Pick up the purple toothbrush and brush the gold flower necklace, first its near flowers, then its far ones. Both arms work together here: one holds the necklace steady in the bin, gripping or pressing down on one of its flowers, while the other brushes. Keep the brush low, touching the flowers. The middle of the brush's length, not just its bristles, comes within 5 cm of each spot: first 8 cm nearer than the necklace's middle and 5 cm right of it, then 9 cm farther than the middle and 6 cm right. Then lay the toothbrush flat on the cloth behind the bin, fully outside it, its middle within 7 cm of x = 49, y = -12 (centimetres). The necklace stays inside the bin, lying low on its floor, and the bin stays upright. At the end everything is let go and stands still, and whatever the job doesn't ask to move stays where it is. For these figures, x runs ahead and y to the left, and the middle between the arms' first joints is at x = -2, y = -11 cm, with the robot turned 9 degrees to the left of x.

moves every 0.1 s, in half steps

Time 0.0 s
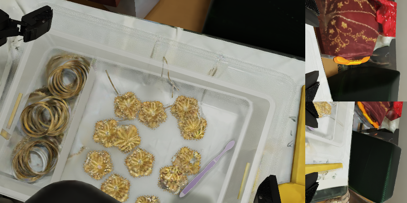C577 R564693262511558580599500486083e540623133 L444697349541560568586498449082e416654222

R478512502492508503493 L506504475498504502494
R456522504487516504493 L511508449497510505494
R439520513487516508484e492530522 L516514430495512505485
R439518513485516509487e503534526 L516514428495512505487e455478453
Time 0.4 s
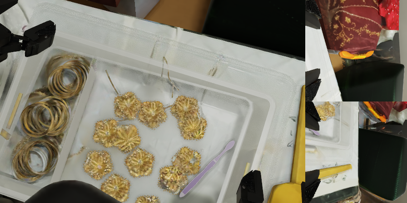C577 R557698262518567572597501475072e537627136 L446698339544562565583499444073e414652216

R441520511485514507491 L517514426493514505491e449474454
R457510512493508505500 L509512448495510505500
R459512509493510505490e494526523 L513510447497508505489
R456522504487516504490e488532533 L517510436497512505489
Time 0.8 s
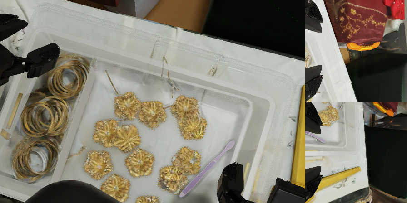C577 R548702263522573564594502465062e534632142 L449700328546566559579500438063e407648209

R441524509485514507492 L517514426495514505491e462470460
R459514509491510506500 L509510450495508505500e465476476
R461516507491510506490e506528532 L511510447495510505488
R458524503485514505490e517536540 L517510436495512505489
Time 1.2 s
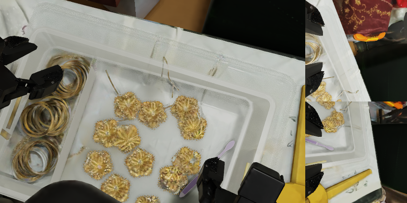C577 R539706263525580555590503456052e531638148 L451702316548569554574501433052e402644202

R448528507485514505492 L517514424495514505492
R467516508490508502500 L513508449497510505500
R469522499491508504492e510518525 L511510447495508505488
R468530493491514504493e515520526 L515510438495510505489
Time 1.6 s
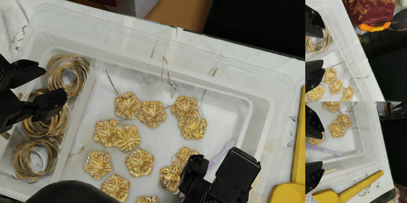C577 R532710264527585546585501447044e533643155 L454704304549572548569501428042e399639196

R464538490489516504494 L517514424495514505491
R472526493491510504500 L511508449497510505500
R477534486495512505500e510508510 L511510447497508505488
R477550476495518505500e509502503 L513508439497510505489
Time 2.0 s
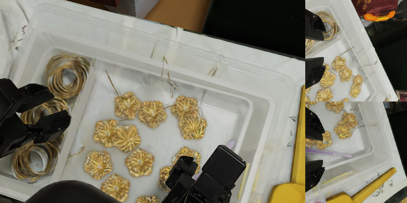C577 R527717261528588538579501438040e533646159 L457706293550575543564502423031e396634191

R473564462491518504500 L519514422493514505492
R479542473494510503500 L511508449495510505500
R486532478496508503500e515506503 L513508449496510503487
R490532479496510503500e523508506 L515512438497512505488
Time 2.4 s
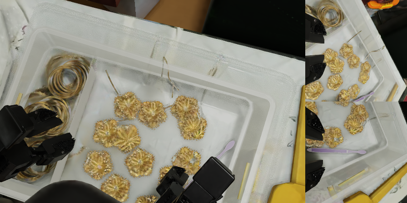C577 R523726256529590533573501431040e534646159 L459708281551578537558501418020e393629187

R490536477496510501500 L519518424493514505491
R491522485496506501500 L513510449495510505500
R494510491e528510509 L511522461495514507492
Re543512513 L512532463495516509493
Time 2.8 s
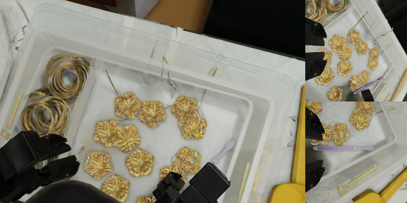C577 R522729254530591529570500428040e536647160 L462712271550582529550500413010e390626187

R503502504 L512534465495516507495
L512526474497514507500
Re530508509 L507516484499508504500
Re537508512 L506514491498506502495
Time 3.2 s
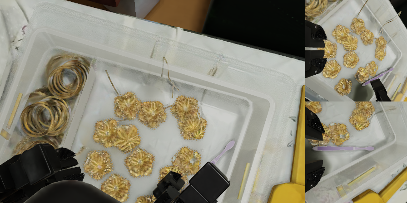C577 R522730254530591529570500428040e541648162 L464717266549584523543500410004e388627191

R504500501 L503518495497508505495
L504518497497508505500
L504516499499506504500
Re522504508 L504516497498506502500
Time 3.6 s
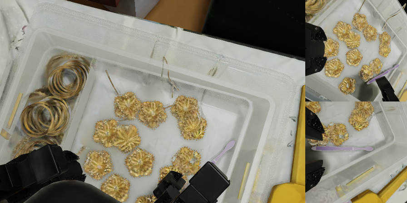C577 R522730254530591529570500429040e543649163 L464720265548586519538500408000e388629194

Re526506510 L504514497498506502500
L502514498501506504500
L502510498
L502506500
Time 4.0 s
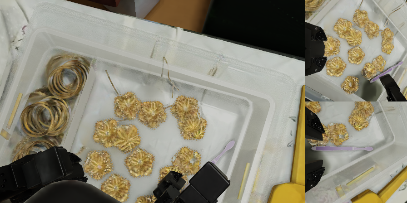C577 R522729254530591530570500429040e546650164 L465723264547587518535500406000e387630196

hold
hold
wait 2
R508514513500500500492
R515528526500500500492
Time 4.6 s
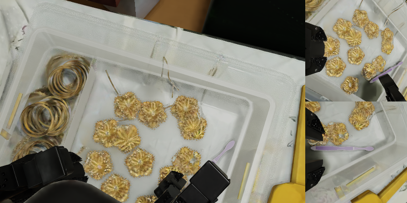C577 R523732255530591529570500429036e547650166 L465723264547587518535500406000e387630196

R520534531502500500489
R513530526502500500493
R511526518e517510529
R504516513e521508525
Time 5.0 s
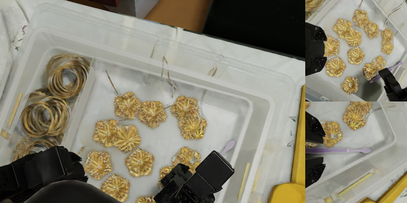C577 R525737260530591530570501429028e548652170 L465723265547587518535500406000e387630196

R506514509
R498516502
R498516500
R496514503
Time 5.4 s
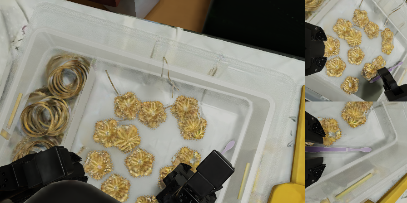C577 R526741260530591530570500429028e549653172 L465723265547587518535500406000e387630196

R497508505e515504516
R496508503e517504517
R501512504
R498512500
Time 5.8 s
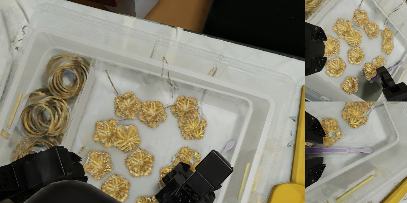C577 R526742260530590530570500429028e551653174 L465723265547587518535500406000e387630196

R498508500500500500472
R498508498498500500472
R503508495498500500481
R505508491498500500487
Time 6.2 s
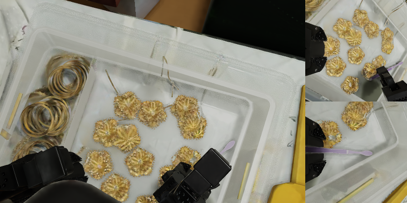C577 R525742262530590531570501429014e551653175 L465723265547587518535500406000e387630196

R505508493498500500487
R507508493498500498487
R507508493
R505508493
R505508493
R505508493
R505508493
R505508493
R505508493
R505508493
R505508491
R505508491
R505508493e509500503
R505508493e509500503
R505508493
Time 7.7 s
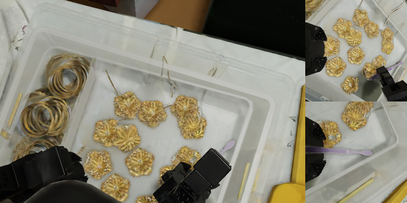C577 R525742261530590531570501429014e552653175 L465723265547587518535500406000e387630196

R505508491
R505508491
R505502493498498500490
R505494495498496500490
R509496492498488500490
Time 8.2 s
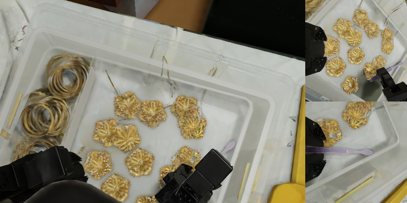C577 R526742260529591531572500430014e553653175 L465723265547587518535500406000e387630196

R511498492500482500490
R511500494500482500490
R505500493500486500490
R505502493500486500490
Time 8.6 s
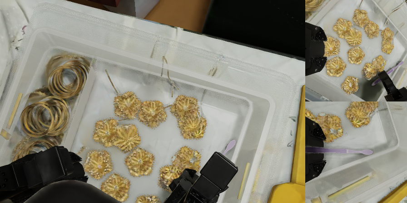C577 R528742259526591533579500439013e560652174 L465723265547587518535500406000e387630196

R506502491500486500490
R507502493500488502490
R503502495500494502514
R499502496500498500511
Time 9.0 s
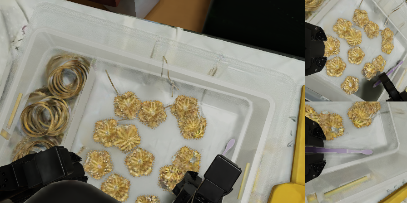C577 R529742258524590536583501444017e563651173 L465723265547587518535500406000e387630196

R499502496500498500509
R497502496
hold
R496500499
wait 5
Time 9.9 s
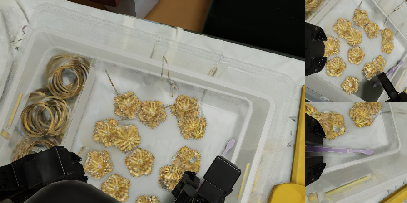C577 R529742258523591535583501444023e563651173 L465723265547587518535500406000e387630196

hold
R501502504500502500500
R504504509500504500500
R504504513500506500500
R507504515500506500500
R506502509500504500476
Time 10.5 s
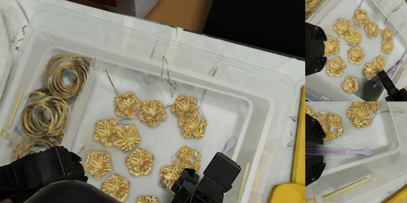C577 R529743259524591535582501442020e562651174 L465723265547587518535500406000e387630196

R505502505500502498476
R505500503500502498484
R504500501500502500487
R504502501500500500487
R504500501500500500487
R504500501
R504502499
R504502499
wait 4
R498482502 L510516508
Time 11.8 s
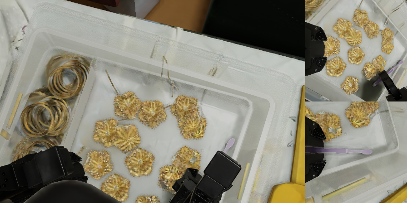C577 R529742260524591535581500442014e562651174 L465723265547587518535500406000e388631197

R494462501 L521532517
R486462500500488500490 L533544525
R485474497498476500490 L539548528
R484484493498468500490 L532542523
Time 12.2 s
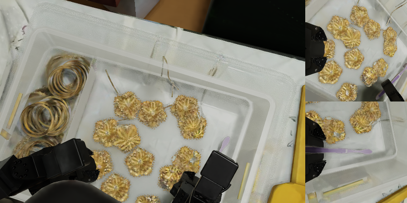C577 R527737258520591536587499451014e567650174 L471732269546587518535500406000e393637201

R483484497498464502490 L523534516
R481486493498462500490 L512532508
R483486495500462500490e530490509 L507530505
R481488493498464502490e528492509 L504522501
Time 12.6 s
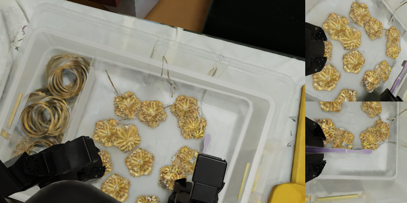C577 R523735256509592538597500477014e574648177 L472739271546587518535501406000e396641204

R484490493498464500490 L504514499
R485490497500464500490 L504512499
R481490493498462500490 L504512499
R480492491498462500490 L504508497
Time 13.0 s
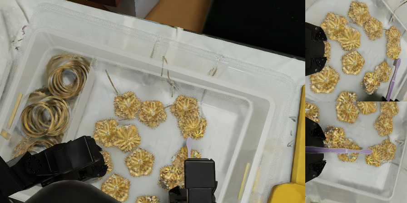C577 R520734254498593537600500504014e581646181 L473740271547586519535501406000e397642204

R481494495498462500490 L499508494
R481496493498464498490 L497508492
R481496495500464498490 L497508492
R481498493500462498490 L497508492
